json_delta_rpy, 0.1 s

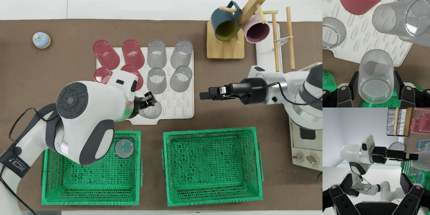R 552 -145 300, -8 100 6, 2 6 -100, 87. L 531 28 165, 6 -34 -94, 41 -85 33, 58. Camera 453 -16 879, 11 -2 -99, -1 -100 2

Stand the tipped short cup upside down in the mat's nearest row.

{"right": {"position": {"x": -0.3, "y": -0.1, "z": 0.1}, "rotation": {"roll": -0.4, "pitch": 0.0, "yaw": 0.0}}, "left": {"position": {"x": -0.1, "y": -1.9, "z": -12.4}, "rotation": {"roll": 3.7, "pitch": 0.9, "yaw": 1.0}, "grip": 0.20}}
